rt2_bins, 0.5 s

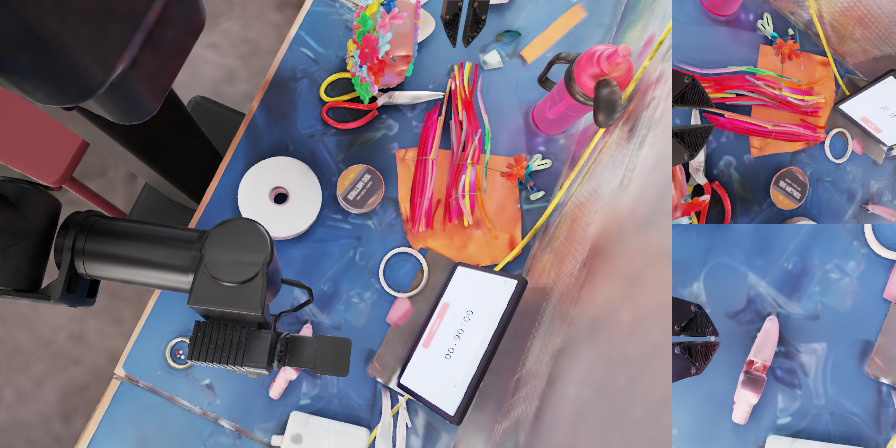R 215 -258 84, 0 -1 -100, 30 -95 1, 3. L 294 291 185, 24 -51 -82, -90 -43 0, 14. Camera 296 -177 875, -8 16 -98, 91 42 0

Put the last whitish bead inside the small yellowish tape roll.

0 84 95 140 127 128 128 253 128 128 128 128 128 128 218
